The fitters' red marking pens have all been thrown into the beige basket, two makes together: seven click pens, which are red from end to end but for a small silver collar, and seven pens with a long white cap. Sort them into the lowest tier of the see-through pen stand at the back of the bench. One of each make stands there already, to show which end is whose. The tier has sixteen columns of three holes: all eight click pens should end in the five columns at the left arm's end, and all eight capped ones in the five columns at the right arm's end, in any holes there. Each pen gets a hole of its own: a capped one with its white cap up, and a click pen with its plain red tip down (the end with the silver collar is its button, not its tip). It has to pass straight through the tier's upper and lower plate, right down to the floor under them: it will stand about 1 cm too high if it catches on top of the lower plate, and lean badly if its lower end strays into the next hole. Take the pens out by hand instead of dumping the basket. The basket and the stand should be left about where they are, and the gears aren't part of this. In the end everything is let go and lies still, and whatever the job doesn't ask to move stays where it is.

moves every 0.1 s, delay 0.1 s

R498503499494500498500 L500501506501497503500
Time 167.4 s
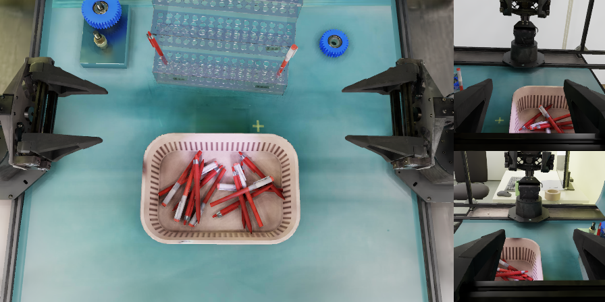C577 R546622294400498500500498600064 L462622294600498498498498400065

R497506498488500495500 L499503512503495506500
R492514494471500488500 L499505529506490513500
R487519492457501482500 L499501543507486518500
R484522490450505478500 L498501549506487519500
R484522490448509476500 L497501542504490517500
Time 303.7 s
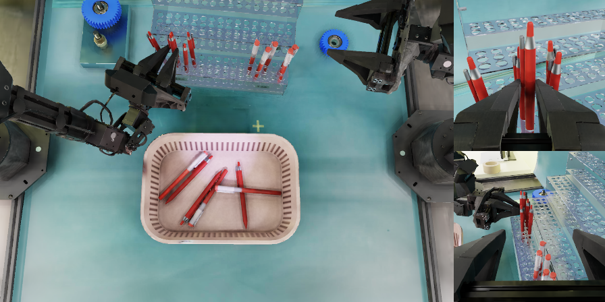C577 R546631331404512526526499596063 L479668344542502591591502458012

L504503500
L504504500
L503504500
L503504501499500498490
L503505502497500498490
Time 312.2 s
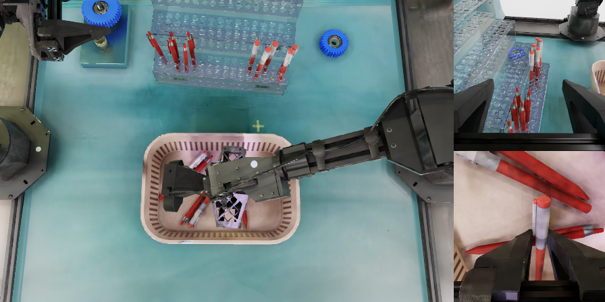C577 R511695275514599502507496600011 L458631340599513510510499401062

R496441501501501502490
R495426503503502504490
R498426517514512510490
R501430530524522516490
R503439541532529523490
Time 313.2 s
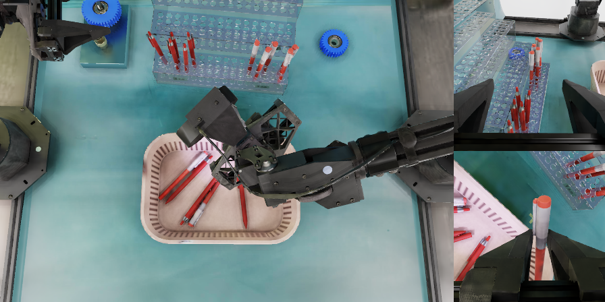C577 R514655298492583555569465563011 L458631340599513510510499401062

R507475557536517539490
R507483558536512538490
R504497552529505529490
R502506548522502520490
R498514534512500509490
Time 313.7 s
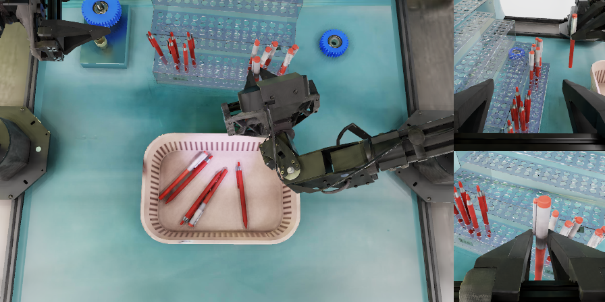C577 R517647322477537590596495527011 L458631340599513510510499401062

R496519523507499502490
R496515513504499499490
R498511508503499498490
R499505504
R500503503
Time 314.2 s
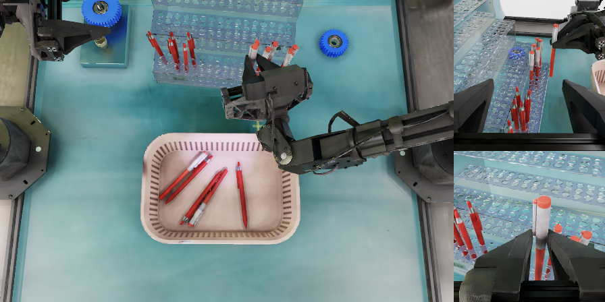C577 R516653332474526593596501527011 L458631340599513510510499401062

hold
hold
hold
R501501502
hold
hold
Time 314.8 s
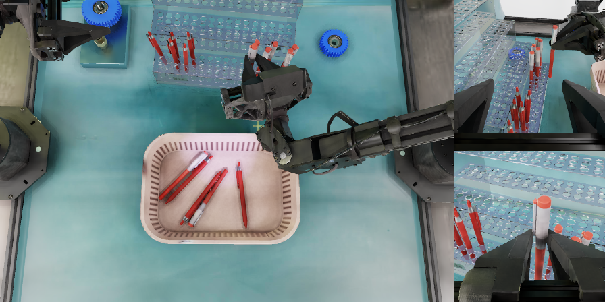C577 R516654332474525593596500527011 L458631340599513510510499401062

hold
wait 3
R500501502
R501502505
R501501504
R501503505
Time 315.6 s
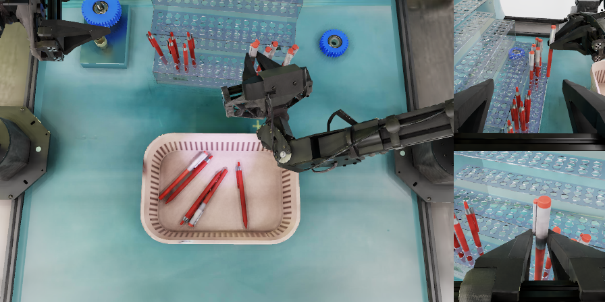C577 R517654333474525594596499527011 L458631340599513510510499401062

R500504505
R500503504
R501504505
R500505505499499500490
R500507504
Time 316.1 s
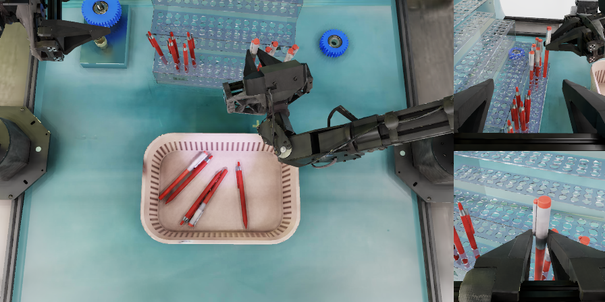C577 R517655335474525593596499527011 L458631340599513510510499401062

R500507504
R500506502
R500503501
hold
hold
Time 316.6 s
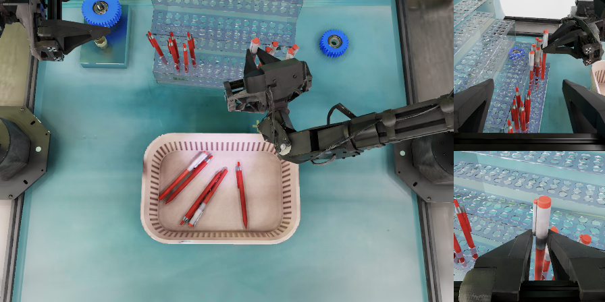C577 R517657337474525593596500527011 L458631340599513510510499401062

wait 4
R500503500
R500505500
R500507500
R500507500
R501509500
R501509500
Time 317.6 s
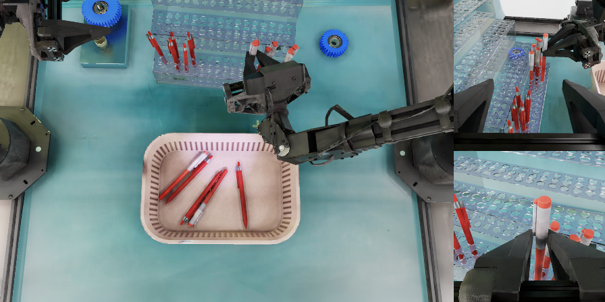C577 R517660337474525593596500527011 L458631340599513510510499401062

R500507500
R501507500
R501508500
R500508499
R500508500
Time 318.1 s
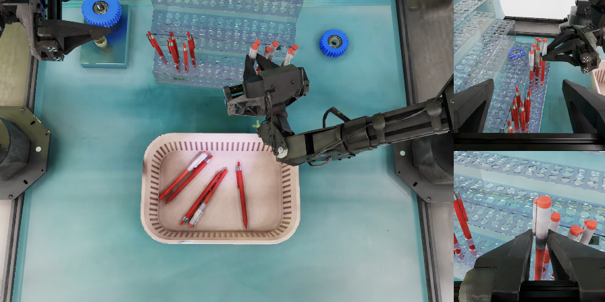C577 R517663337474525593596500527011 L458631340599513510510499401062

R500508500
R500507500
R501507500
R501508500
R501508500
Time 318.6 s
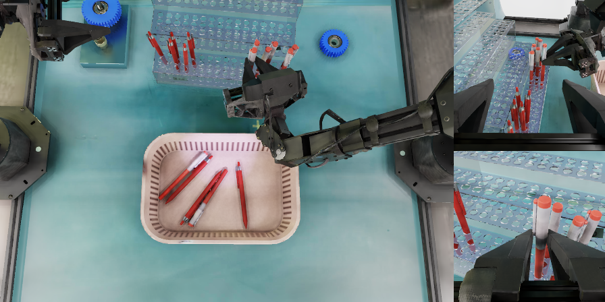C577 R517666337474525593596500527011 L458631340599513510510499401062

R500508499
R501508499
R501507499
R501507500499500499490
R500507501498500499490
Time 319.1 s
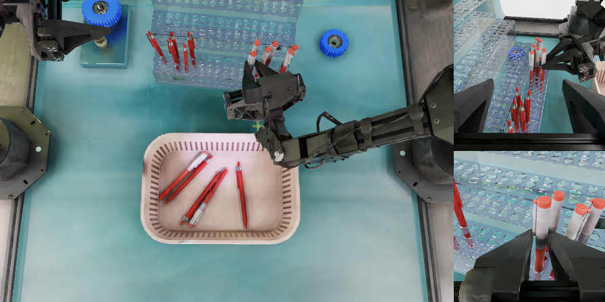C577 R517670337474526593596500527011 L458631340599513510510499401062

R500507502497500500490
R501505502
R501502501
R502501500
R502501500
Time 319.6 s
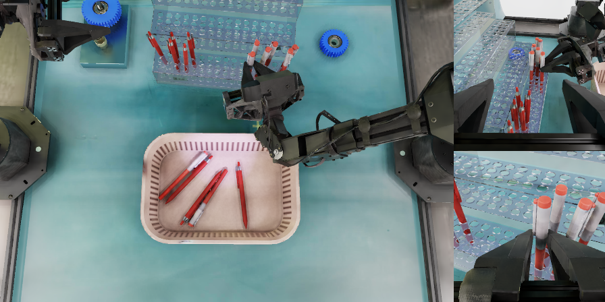C577 R517671337473528592596501528011 L458631340599513510510499401062

hold
R501501500500501499514 L504502497498499500500
R501500500500501500505 L507504494496498500500
R501498496499500499500 L515510485491496501500
R501496492498500499500 L521515477486495501500
R504489483494499498500 L525518473483494503500
R505482474490498498500 L525520473482494504500
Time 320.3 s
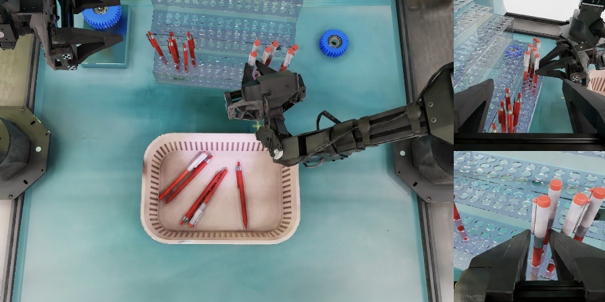C577 R519672337476530592597499526016 L464633336598515514516488402062

R508477475486491498500 L524521473482493507500
R511476482483485498500 L524522473481493509500
R515474491482480500540 L526524472480493511500
R517474497482477501540 L528520473481492512500
R519473501485475504536 L531519471480489515500
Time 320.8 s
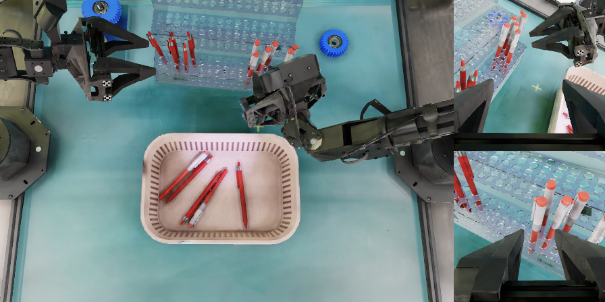C577 R523663329461551577590502544038 L475642324593531518530463412062

R520473500488473506517 L533519469479487517500
R520471499493472509506 L534520466479485520500
R520470498496472511500 L534520466479483522500
R521470498502473513500 L534520466479480524500
R521469498505475515500 L533519466480478525500
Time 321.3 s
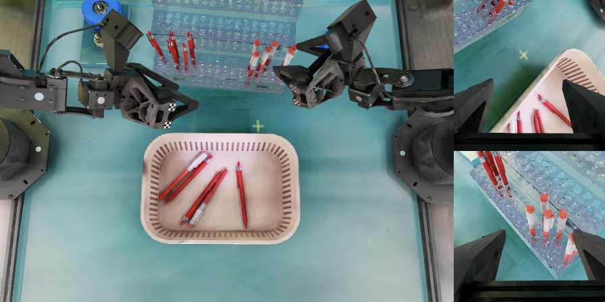C577 R532652330434555551567515572063 L488651312577560522557450435062

R521469498511477516500 L531517467481478525500
R520470498515479515500 L530515468482478524500
R520469499517483517500 L528513471483479522500
R519469499518485518500 L527512472484481521500
R514476499514490514500 L525509474484483520500
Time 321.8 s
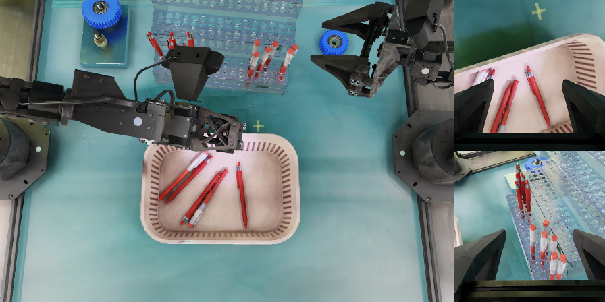C577 R543637331409526531534507594063 L503663297535592518593468480062

R509484499510494510500 L524507475484483519500
R502493498504496505500 L523506476485486518500
R499496499500498503500 L521507478486488517500
L514515481490491512500
L506524485494494507500
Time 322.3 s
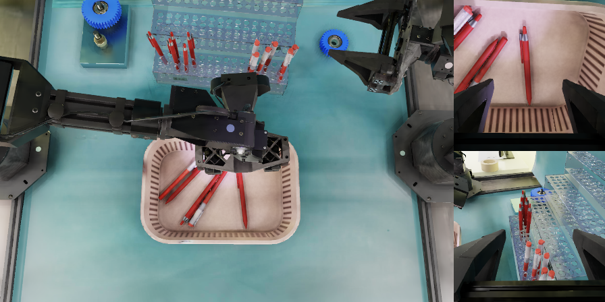C577 R547631331405513527527498596063 L513672285504600499600497506062

R498501500 L502521490498497502500
R498501500 L500514493
R498501500 L498504497
L496499498
L497494499
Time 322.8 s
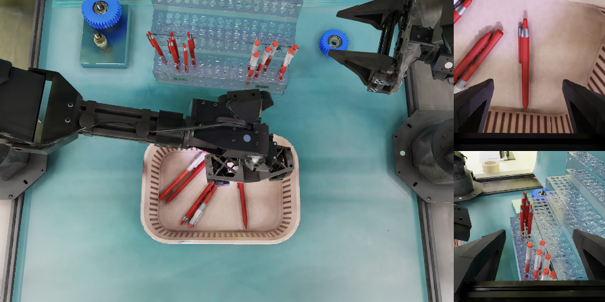C577 R547631331404512527527499596063 L515681281499600494599501511062

L497494500
L497494500
L497493500
L498492500
L499492500
L500492501
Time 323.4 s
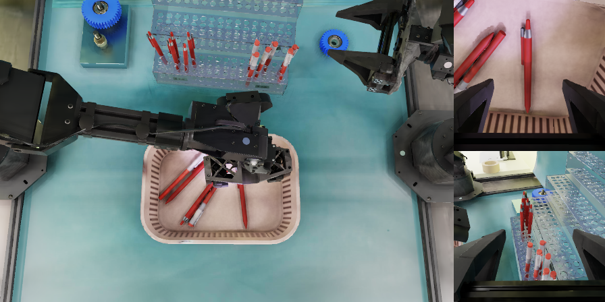C577 R547631331404512527527500596063 L514681281499600495599502510062

L500494501
L500497500
hold
hold
hold
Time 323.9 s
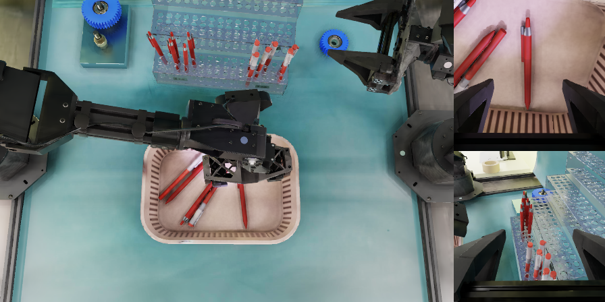C577 R547631331404512527527500596063 L514680281500600496599501510062

hold
L500509502498500501463
L499517505497499501463
L499529504493500501475
L498539506490500500494
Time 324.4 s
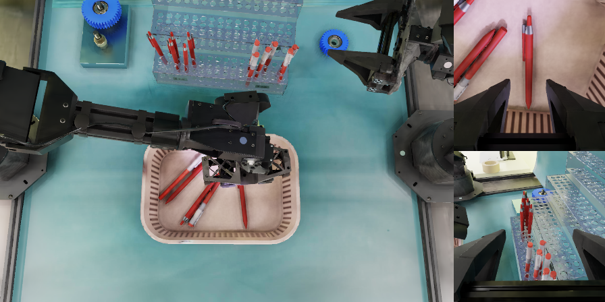C577 R547631331404512527527500596063 L514681281500600494599501510032

L498540505491499500500
L498539505493498501500
L499534500496499501500
L498532497498500502500
L498526498
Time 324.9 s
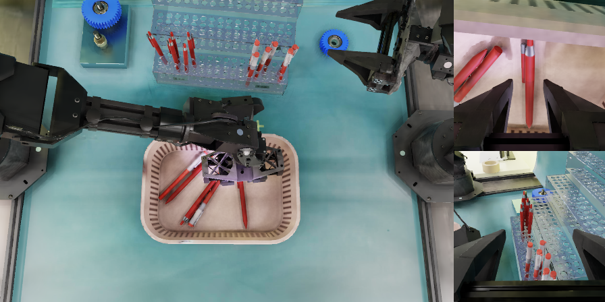C577 R547631331404513527527500596063 L513693281502599484599500510026

L498520497
L499510499499501501500
L500504498499501500500
L501503498
L501503499
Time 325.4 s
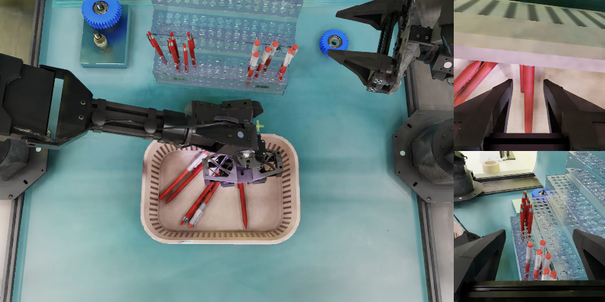C577 R547631331404513527527500596063 L513696280502599483599500510026

L500504499
L500504499
L500504499
L500503499
L500504499
L500503500
L500504500
L500503500
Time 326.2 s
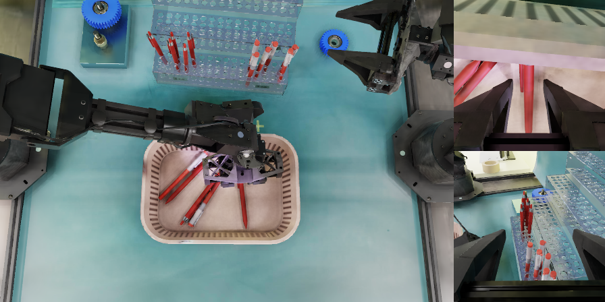C577 R547631331404513527527500596063 L514696280502599483600500510026

L500502500
hold
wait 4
L500502500500500500473
L500502500500500500473
L500501500500500500486
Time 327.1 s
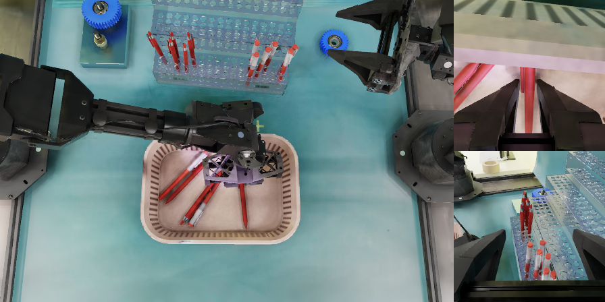C577 R547631331404512527527500596063 L514697280502598483600500510013

L499501500500500500489
L499501500500500500489
L499501500500500500489
L499497501
L499493501
L499475502
L499459503
L500434505503500498490
L500416509505499496490
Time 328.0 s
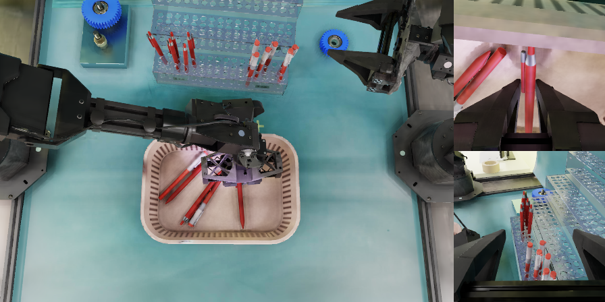C577 R547631331404512527527500596063 L512692280498599483600503509012

L488416525519499494490
L474425539531499492490
L464435550541500491490
L457443555545501492490
L453451561549502493490
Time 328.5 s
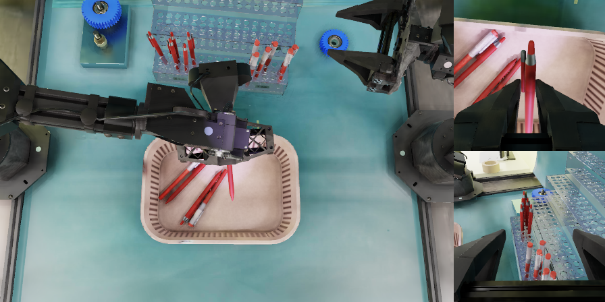C577 R547631331404512527527500596063 L504663294506598521599492508012

L451456564551503494490
L452462564551506496490
L452467563551508498490
L455476560548510501490
L457483556546511504490
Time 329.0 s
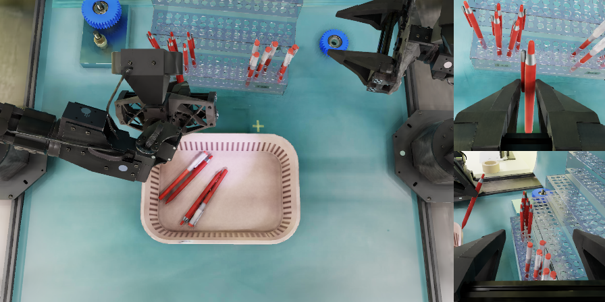C577 R547631331404512527527500596063 L484648320516558580599486491012

L465495550538510505490
L472504548530509505490
L484513539518505504490
L494518529509502502490
L499515517504501502490
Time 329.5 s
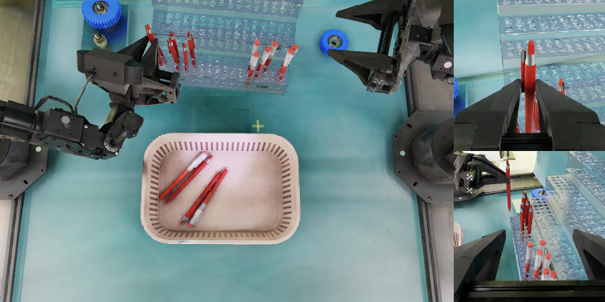C577 R547631331404512527527500596063 L472649339525520595597498475012

L499511511
L498506507
L497504505
L496503504
L496502504
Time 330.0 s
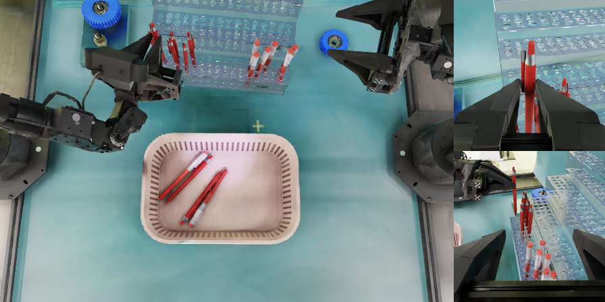C577 R547631331404512527527500596063 L473652341526519595596499474012

L496502504
L496502504
L497501503
L498500502
hold
hold
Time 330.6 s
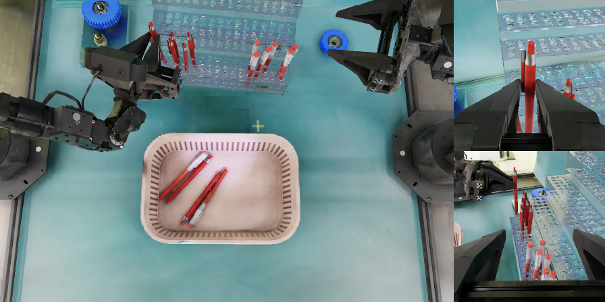C577 R547631331404512527527500596063 L472652342526518595597500474012

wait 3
L499501502
L498502504
L497504505
L497506505
L497507504500500500490
L498507503
